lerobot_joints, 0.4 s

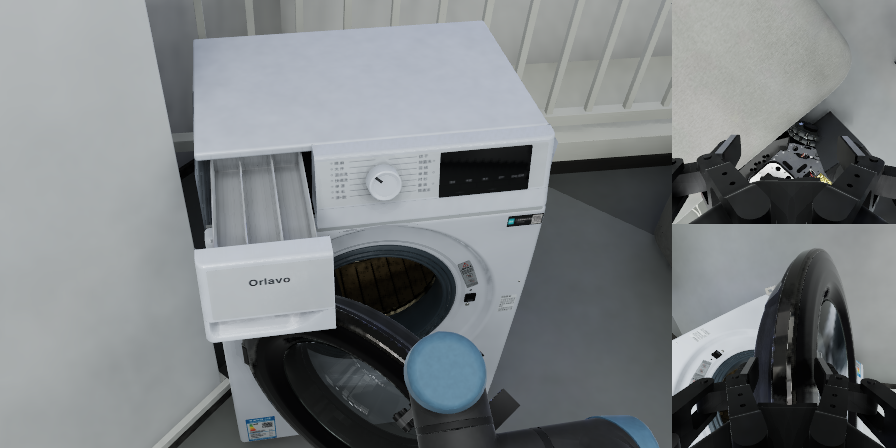R joints -222 -109 136 -144 -101 146, 359 -458 228, 19 -43 -88, 21 89 -39, 50. L joints -204 -116 117 -90 -90 17, 329 250 303, -3 1 -100, -65 -76 2, 85. Camera 172 8 1021, 44 -56 -70, -78 -62 1
{"right_j1.pos": -221.6, "right_j2.pos": -108.9, "right_j3.pos": 136.4, "right_j4.pos": -143.6, "right_j5.pos": -101.3, "right_j6.pos": 145.5, "right_grip.pos": 59, "left_j1.pos": -204.2, "left_j2.pos": -115.5, "left_j3.pos": 117.0, "left_j4.pos": -89.6, "left_j5.pos": -90.1, "left_j6.pos": 16.7, "left_grip.pos": 100}

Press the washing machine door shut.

{"right_j1.pos": -236.6, "right_j2.pos": -101.3, "right_j3.pos": 132.0, "right_j4.pos": -148.8, "right_j5.pos": -86.8, "right_j6.pos": 117.6, "right_grip.pos": 59, "left_j1.pos": -204.2, "left_j2.pos": -115.5, "left_j3.pos": 117.0, "left_j4.pos": -89.6, "left_j5.pos": -90.1, "left_j6.pos": 16.7, "left_grip.pos": 100}
